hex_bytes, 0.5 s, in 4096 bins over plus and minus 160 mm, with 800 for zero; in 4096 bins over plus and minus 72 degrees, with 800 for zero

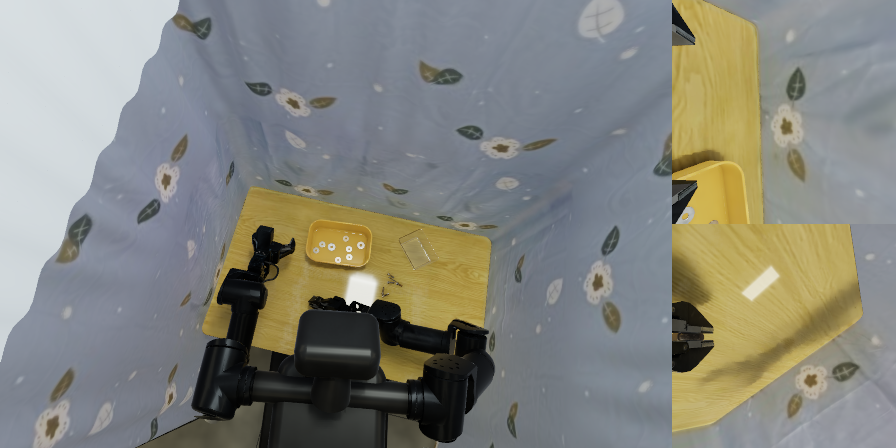R -58 1364 190, -83 44 35, -13 -76 64, 7. L -182 1259 409, 22 58 79, 97 -1 -26, 107. Camera 1420, 1 94 34, 100 -2 0

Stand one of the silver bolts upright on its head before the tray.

8247F284B7EF83BD72FEE800800800800800800000
